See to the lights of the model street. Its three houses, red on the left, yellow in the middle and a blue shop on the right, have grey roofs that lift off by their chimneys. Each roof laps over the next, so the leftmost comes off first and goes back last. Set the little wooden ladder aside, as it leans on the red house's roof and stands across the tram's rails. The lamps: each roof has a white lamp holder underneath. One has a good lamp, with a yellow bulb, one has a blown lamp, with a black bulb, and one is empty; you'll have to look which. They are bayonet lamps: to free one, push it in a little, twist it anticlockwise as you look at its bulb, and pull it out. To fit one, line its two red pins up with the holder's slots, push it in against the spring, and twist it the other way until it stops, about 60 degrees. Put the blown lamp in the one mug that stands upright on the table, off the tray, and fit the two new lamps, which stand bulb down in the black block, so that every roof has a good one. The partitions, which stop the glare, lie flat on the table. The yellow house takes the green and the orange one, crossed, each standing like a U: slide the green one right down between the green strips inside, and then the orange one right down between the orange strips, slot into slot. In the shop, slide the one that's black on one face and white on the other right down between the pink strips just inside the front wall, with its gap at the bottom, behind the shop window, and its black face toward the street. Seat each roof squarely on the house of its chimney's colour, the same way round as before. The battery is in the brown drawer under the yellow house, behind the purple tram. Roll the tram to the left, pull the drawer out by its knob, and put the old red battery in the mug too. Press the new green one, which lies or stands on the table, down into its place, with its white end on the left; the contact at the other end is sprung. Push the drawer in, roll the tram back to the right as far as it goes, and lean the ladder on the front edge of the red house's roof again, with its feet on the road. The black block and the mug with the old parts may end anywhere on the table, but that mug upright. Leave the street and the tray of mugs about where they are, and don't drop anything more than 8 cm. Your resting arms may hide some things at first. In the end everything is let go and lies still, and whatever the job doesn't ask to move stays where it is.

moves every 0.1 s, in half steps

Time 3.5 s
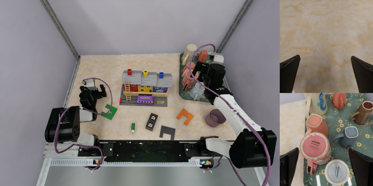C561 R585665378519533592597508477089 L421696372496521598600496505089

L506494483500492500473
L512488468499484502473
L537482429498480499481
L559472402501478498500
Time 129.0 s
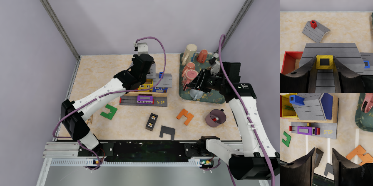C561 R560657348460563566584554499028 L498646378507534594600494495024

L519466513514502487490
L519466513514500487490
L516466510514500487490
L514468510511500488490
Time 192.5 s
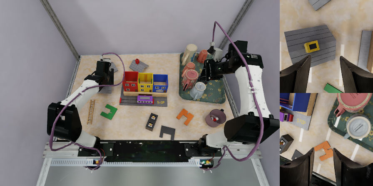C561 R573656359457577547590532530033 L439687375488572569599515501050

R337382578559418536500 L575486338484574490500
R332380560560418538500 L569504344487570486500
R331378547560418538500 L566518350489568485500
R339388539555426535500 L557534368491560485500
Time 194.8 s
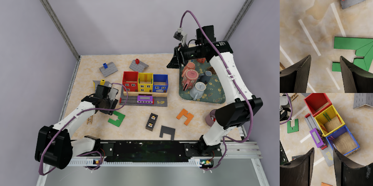C561 R531642371419550531551533579033 L444707335513591539592504460050

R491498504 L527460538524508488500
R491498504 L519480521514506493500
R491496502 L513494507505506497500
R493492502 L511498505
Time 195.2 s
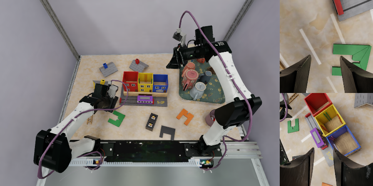C561 R530643371419551530551534579033 L446704339517588545591504459050

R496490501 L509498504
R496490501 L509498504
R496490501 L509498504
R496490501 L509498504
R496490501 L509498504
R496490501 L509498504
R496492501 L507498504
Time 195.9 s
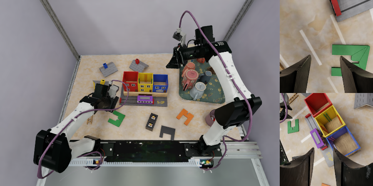C561 R530642371419550530550534579033 L447704339518587545590504458050

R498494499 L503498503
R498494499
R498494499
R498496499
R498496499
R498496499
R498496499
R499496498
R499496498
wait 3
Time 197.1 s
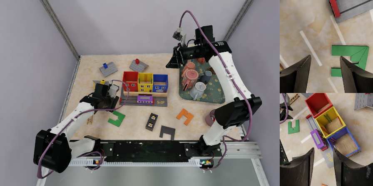C561 R530642371418549530550534580033 L447703339518587546590504457050

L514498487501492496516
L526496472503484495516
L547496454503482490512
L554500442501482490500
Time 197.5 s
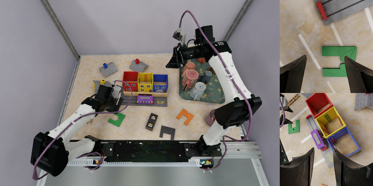C561 R530642371418549530549534580033 L454700336522585549590502456066

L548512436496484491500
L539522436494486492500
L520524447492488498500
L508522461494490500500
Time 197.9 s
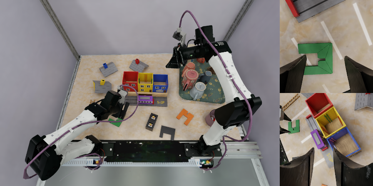C561 R530642371418549530549534580033 L464700329529583548589496454066

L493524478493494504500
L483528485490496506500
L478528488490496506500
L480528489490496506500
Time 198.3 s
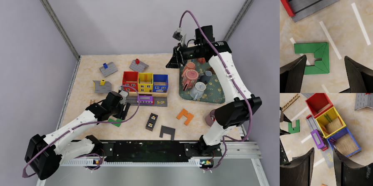C561 R530642371418549530549534580033 L465700328529583547589495454066

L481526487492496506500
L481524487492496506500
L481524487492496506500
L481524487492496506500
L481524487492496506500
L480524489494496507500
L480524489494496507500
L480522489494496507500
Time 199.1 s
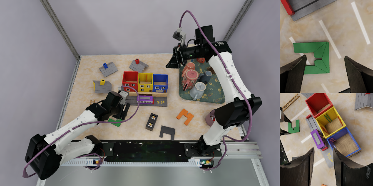C561 R530642371418549530549534580033 L465701328529584546589495454066

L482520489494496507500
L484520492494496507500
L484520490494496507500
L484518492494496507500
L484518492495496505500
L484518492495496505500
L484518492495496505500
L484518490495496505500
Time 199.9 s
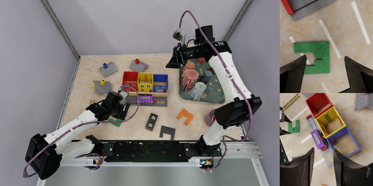C561 R530642371418549530549534580033 L465701328529584546589495454066

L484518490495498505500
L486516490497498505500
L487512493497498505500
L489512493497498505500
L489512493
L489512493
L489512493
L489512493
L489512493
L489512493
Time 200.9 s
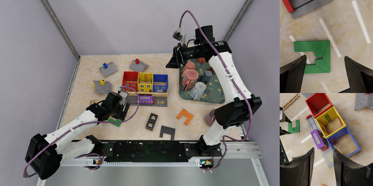C561 R530642371418549530549534580033 L464702327528584546589495455066

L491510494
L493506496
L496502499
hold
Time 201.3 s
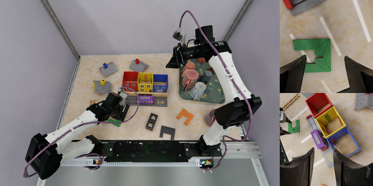C561 R530642371418549530549534580033 L463703326527585544589495455066

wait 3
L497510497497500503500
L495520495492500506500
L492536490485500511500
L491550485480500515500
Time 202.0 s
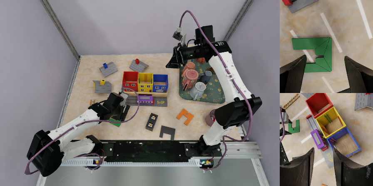C561 R530642371418549530549534580033 L463707325524589540589497455066

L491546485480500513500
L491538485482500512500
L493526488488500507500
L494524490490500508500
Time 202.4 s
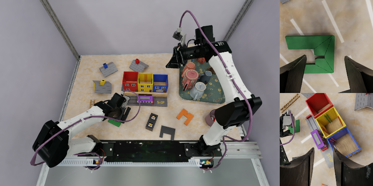C561 R530642371418549530549534580033 L461713323517593532589499455066

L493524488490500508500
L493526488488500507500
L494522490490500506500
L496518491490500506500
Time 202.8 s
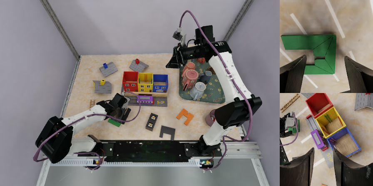C561 R530642371418549530549534580033 L460716322514595528589499455066

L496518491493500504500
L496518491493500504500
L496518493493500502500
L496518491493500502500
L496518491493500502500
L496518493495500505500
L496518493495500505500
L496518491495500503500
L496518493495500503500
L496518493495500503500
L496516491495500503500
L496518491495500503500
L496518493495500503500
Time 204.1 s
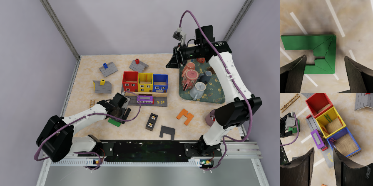C561 R530642371418549530549534580033 L460716322514595526590499455066

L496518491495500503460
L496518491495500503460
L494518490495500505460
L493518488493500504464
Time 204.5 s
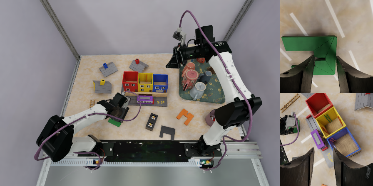C561 R530642371418549530549534580033 L461716323514595527590499456037

L493518488493500504464
L493518488493500504464
L493518488493500504490
L493518488493500504490
L493518488493500504490
L493518488493500504490
L499492498505500497490
L506468508515500489490
L512424524537500478490
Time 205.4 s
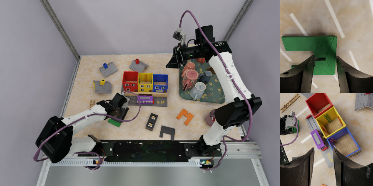C561 R530642371418549530549534580033 L460716322515595527590499456037

L520380542556502469490
L575348571575522474490
L623340590585540489490
L675356582583562507490
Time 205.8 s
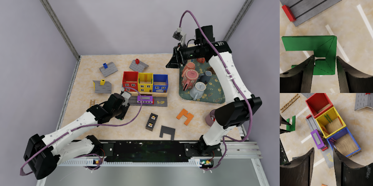C561 R530642371418549530549534580033 L471697329530579553583506445037

L699362578582570511490
L696366565583572513490
L694356556588574512490
L692346558594576512490
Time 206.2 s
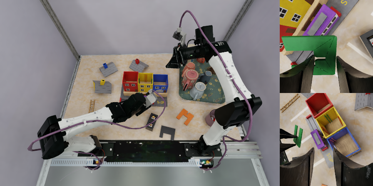C561 R530642371418549530549534580033 L499685335545565561553536423037

L690342557598576513490
L668338577602574512490
L652330593605574511490
L619330607607566511490
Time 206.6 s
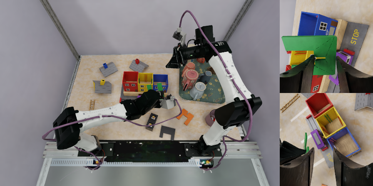C561 R530642371418549530549534580033 L521672345562547563517570431037

L594328615607558511490
L563350601590542505490
L545372580570532500490
L532396552549522494490
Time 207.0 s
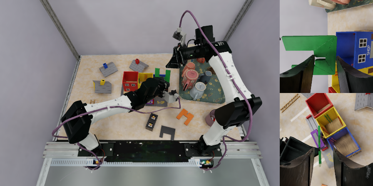C561 R530642371418549530549534580033 L527662360570532564498590457037

L526412534534514490490
L517454515518510494490
L510488503506508500490
L508492500503508497490
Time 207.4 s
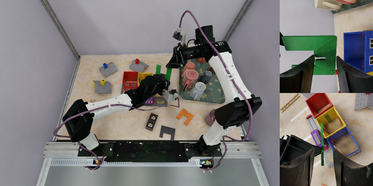C561 R530642371418549530549534580033 L528660363571530564494593463037

L508490500503506497490
L508488500503506495490
L508488500503506495490
L508488500503506495490
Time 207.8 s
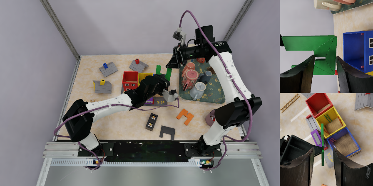C561 R530642371418549530549534580033 L528661363571531563494593463037

L508486500503506495490
L508484500503504495490
L508484500502504494490
L508484502502504494490
L508484500502504494490
L508482502504504493490
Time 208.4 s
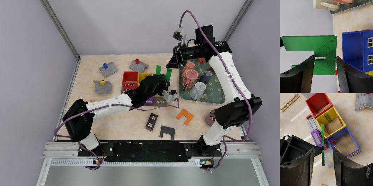C561 R530642371418549530549534580033 L528661362571531563493592462037

L508480502504504493490
L508480502504504493490
L508480502504504493490
L508480502504504493490
L508480502504504493490
L508480502504504493490
L508480502504504493490
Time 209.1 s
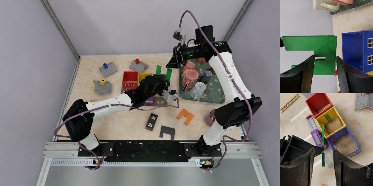C561 R530642371418549530549534580033 L528661362572531562493592462037

L508482502504502493490
L506484502503502495490
L510472503506502491490
L514462504507504487490
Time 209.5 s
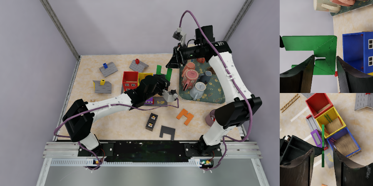C561 R530642371418549530549534580033 L529661362572530562493593463037

L514462504507504487490
L512466503507504489490
L503482503503500495490
L498496501500498500490
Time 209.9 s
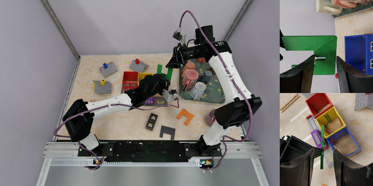C561 R530642371418549530549534580033 L529659362574528561495593463037

L498496501
L497496503
L497496503
L498496501
L498496501
L498496501
L498496501
L498496501
L498496501
L497496503
L499494504
L499494502
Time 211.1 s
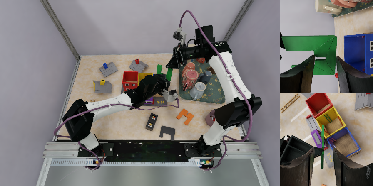C561 R530642371418549530549534580033 L529660362573529561494593463037

L499492502
L499492502
L499492502
R488498515506502502500 L499494502
R474496528512504503500 L500496500
R463506532511504505500 L500496500
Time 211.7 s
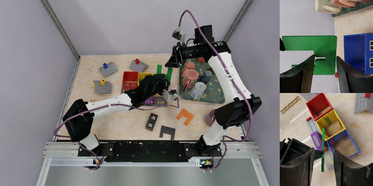C561 R527641372417547531548532581033 L529660362573529562494593463037

R458520528508504502500 L500496500
R462528525 L500496500
R469526525502506499500 L500496500
R476524523501506498500 L502496501
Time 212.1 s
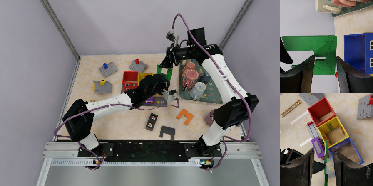C561 R521643373416545530547532583033 L529660362573529562494593463037

R482526520499504498500 L502496501
R493534513493504494500 L502496501
R501540504486504492500 L502496501
R505542505486506492500 L502496501
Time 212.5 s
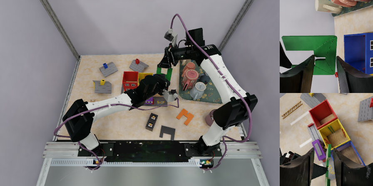C561 R519643373415544530546532583033 L529660363573529562494593463037

R504542507486506492500 L502496501
R504538509489506493500 L502496501
R504538509490506491500 L502496501
R504538509490504491500 L502496501
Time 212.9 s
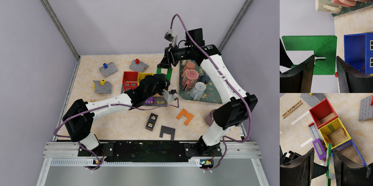C561 R519643373416545530547533582033 L529660363573529562494593463037

R504536509490504491500 L502496501
R504536509491504494500 L502496501
R503534511491504494500
R503534511491504494500
R503534511491504494500
R503532511491504494500
R503534511491504494500
R503534511491504494500
R503532511491504494500
R503532511491504494500
R503532511491504494500
R503532511491504494500
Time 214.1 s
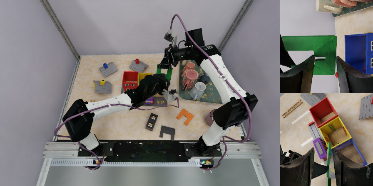C561 R519644373416545530547533582033 L529660363573529562495593464037

R503532511491504494500
R503530511493504494500
R502522509495504495500
R503510505
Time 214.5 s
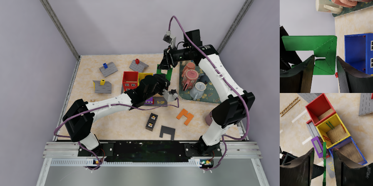C561 R520648374418548529549535580033 L529660363573529562495593463037

hold
hold
hold
R500500500500500500467
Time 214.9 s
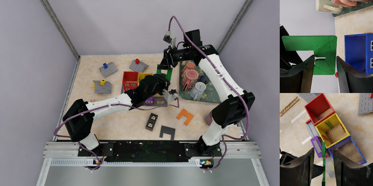C561 R520648374418549530549535580027 L529660363573529562495593463037

R500500500500500500467
R500500500500500500480
hold
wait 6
L500498500500500500516
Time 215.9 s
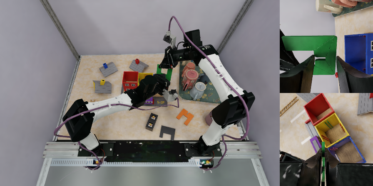C561 R520648374418549530550534580005 L529660363573529562495593463037

L500498500500500500516
L500498500500500500515
hold
L499508498
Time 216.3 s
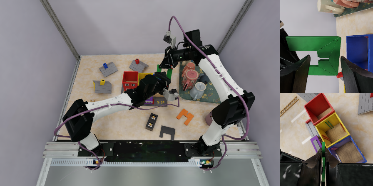C561 R520648374418549530550535579005 L529658363573528562495593464052

L497508497
L496508499
L496510499
L496510499
L477486484499498498500
L458462473500496492500
R498496501504498501496 L417440460494484467500
R497494503506496502496 L383422451488474443500
R475484510531480506496 L371434471474464411500
